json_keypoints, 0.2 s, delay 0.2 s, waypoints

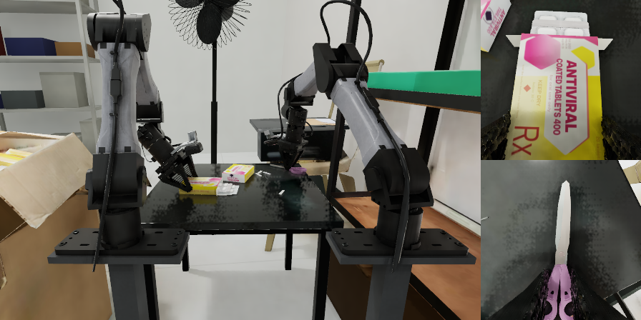R 491 -130 14, 7 11 -99, 81 -59 -1, 23. L 305 171 19, -6 -64 -77, -100 7 1, 71. Camera -423 26 280, 97 1 -26, 1 -100 -1
{"right": {"points": [482.4, -143.2, 133.2, 473.9, -116.9, 14.5, 508.3, -142.2, 14.1]}, "left": {"points": [311.7, 247.4, 111.4, 259.8, 174.3, 19.7, 350.2, 167.5, 18.7]}}

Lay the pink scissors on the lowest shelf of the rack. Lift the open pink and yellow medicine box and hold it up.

{"right": {"points": [483.4, -144.0, 181.3, 477.8, -119.2, 62.6, 507.6, -141.2, 62.4]}, "left": {"points": [311.8, 246.8, 160.6, 262.5, 174.3, 68.3, 347.3, 167.5, 67.5]}}
